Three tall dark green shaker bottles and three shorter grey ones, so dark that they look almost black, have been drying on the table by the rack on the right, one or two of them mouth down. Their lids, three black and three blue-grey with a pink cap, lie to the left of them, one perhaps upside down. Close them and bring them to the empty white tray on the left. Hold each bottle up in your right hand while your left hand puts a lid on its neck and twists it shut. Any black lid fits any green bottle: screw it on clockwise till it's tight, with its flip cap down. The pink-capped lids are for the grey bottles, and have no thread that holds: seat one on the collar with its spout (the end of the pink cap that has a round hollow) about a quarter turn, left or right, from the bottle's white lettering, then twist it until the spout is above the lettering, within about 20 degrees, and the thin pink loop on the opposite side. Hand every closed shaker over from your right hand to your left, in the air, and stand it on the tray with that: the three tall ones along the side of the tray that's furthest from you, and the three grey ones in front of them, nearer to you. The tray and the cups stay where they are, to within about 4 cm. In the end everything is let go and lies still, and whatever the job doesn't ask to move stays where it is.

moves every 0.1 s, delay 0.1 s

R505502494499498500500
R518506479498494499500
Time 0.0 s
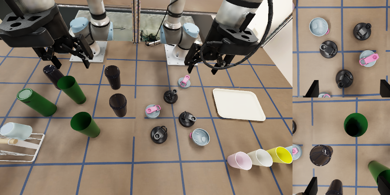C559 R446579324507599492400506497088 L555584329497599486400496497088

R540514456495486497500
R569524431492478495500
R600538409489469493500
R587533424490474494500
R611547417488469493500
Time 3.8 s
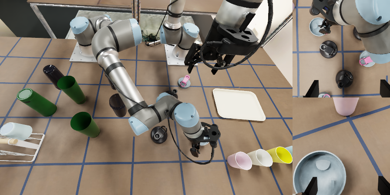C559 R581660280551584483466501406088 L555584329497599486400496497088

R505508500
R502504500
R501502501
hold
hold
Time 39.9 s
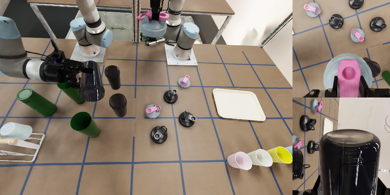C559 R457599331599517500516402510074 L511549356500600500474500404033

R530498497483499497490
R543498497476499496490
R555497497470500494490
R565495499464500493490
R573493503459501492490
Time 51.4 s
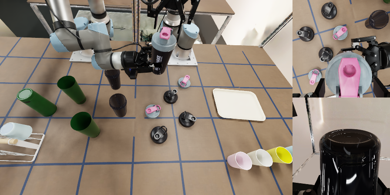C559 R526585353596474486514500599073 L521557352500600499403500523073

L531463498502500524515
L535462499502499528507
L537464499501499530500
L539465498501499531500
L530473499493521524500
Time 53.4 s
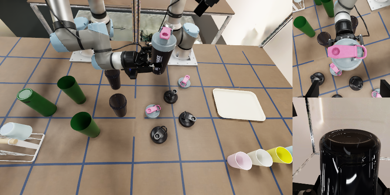C559 R526585353596474486514500599073 L536542350460592503525508597088

L498564504515505523500
L498582505519504532500
L498593506520501541500
L498595506518496547500
L499591505515489550500
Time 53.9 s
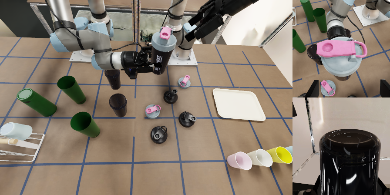C559 R526585353596474486514500599073 L536562352439577518529500596088

L500583503511484549500
L502571500508480545500
L504558498506479537500
L504542498504482527500
L504527498503487517500
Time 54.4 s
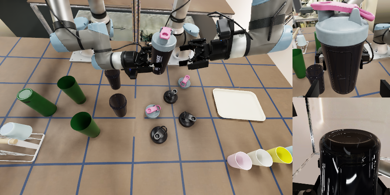C559 R526585353596474486514500599073 L536585353408538514515501599088

L503516498502491510500
L502508499501495505500
L501504499501497503500
L501502500
hold
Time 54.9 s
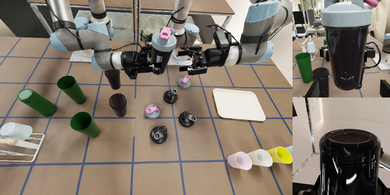C559 R526585353596474486514500599074 L536591352404527506506501600088

hold
hold
hold
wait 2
L487504499
L460513500
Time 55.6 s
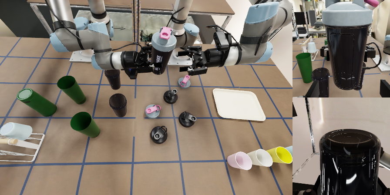C559 R526585353596474486514500599074 L536591352403526505505500600088

L432519503
L425519506
L440514506
L460508506
L477504504
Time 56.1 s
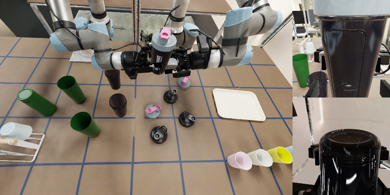C559 R526585353596474486514500599074 L521596353404526505505500600088

L488501503
L494500502
L497499501
hold
hold
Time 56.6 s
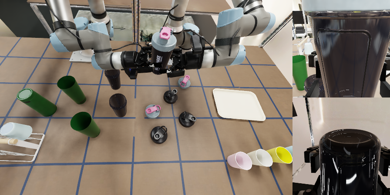C559 R526585353596474486514500599074 L516596353404526505505500600088

hold
L501500500500500500460
L501500500500500500460
L501500500501500500460
hold
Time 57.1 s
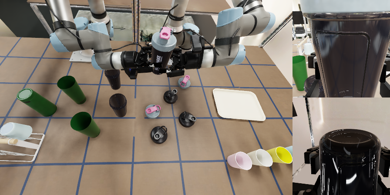C559 R526585353596474486514500599074 L516596353404526505505500600084

L501500500501500500460
L501500500500500500460
L500500500500500500460
L500500500500500500460
R500500500500500500515
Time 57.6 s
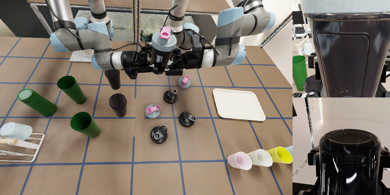C559 R526585353596474487514500599074 L516596354404526505505500600070

R500500500500500500515
R500500500500500500515
R500500500500500500515
R493494501500500500515 L508494498
R485488502 L515489497
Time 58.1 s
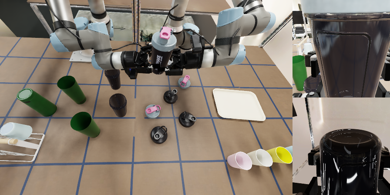C559 R526585353596474487514500599088 L516596354404526505506500600070

R472479504 L528479495
R462471506 L538471493
R467476505481505503500 L533475494
R476482504461511506500 L524482496
R486490503444516509500 L514490498
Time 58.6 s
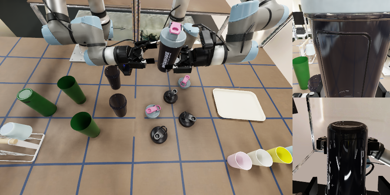C559 R518579354596474487515504599088 L524590352404526505506500600070

R493496502432519511500 L507495499
R497498501426520512500 L504498499
R498500501423521512500 L502499499
R499500500421521512500
R499500500420521512500
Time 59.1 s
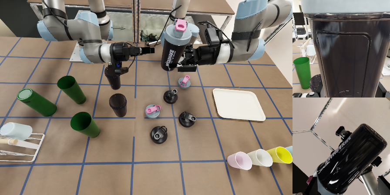C559 R516577354596474486528567569088 L527588352404526505506500600070

R500500500420521512500
R500500500420521512500
R500500500439516509500
R500500500459511506500
R500500500477506503500
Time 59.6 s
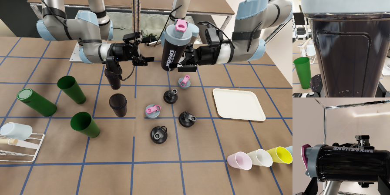C559 R516577354596474486525597494088 L527588352404526505505500600070

R500500500489503502500
R500499500495502501500
L506504497
L525515489500501499490
L556533477500502497490
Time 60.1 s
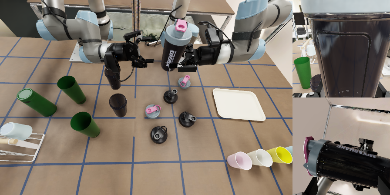C559 R516577354596474486522595478088 L527589352404526505505500600070

L593553467500504495490
L631575464501505495490
L612564472501504496490
L636579481501505497490
L602560490500504498490
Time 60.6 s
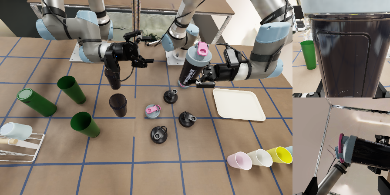C559 R516577354596474486522595478088 L554604343405530509509499600070

L628577500500506498490
L598559503500505499490
L624578516500506500490
L595560515500505501490
L617577529500506502490
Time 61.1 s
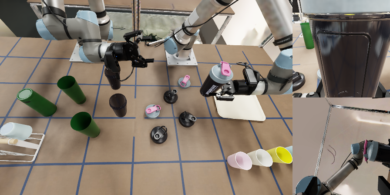C559 R516577354596474486522595479088 L588625342406531514514498599070

L589559525500504502490
L603572539500505503490
L606578549499505504490
L584563542499505503490
L578561544499504503490
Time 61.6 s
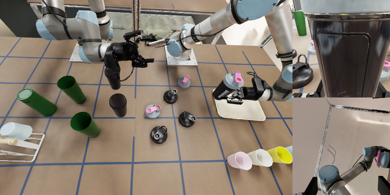C559 R516577354596474486522595478088 L618646352406529519519499598070

L559547537499504503490
L541533527500502502490
L526521518
L514511510
L508505505
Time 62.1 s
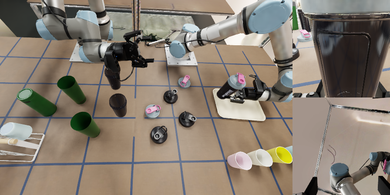C559 R516577354596474486522595478088 L634659362406526522522500597070

L504502503
L502501501
hold
hold
hold
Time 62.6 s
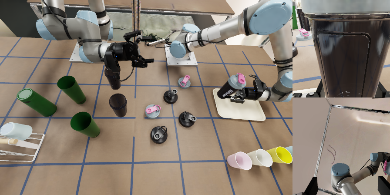C559 R516577354596474486522595478088 L636660363406526522522500597070

L499500499
L499501499
L499502499
L499503499
L499504499
L499504500
L499505500
L499505500
L499505500
L499504500
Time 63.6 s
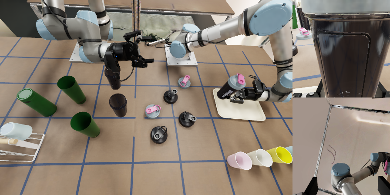C559 R516577354596474486522595478088 L636661363406526522522500597070

L499504500
L499504500
L499504500
L499504500
L499504500
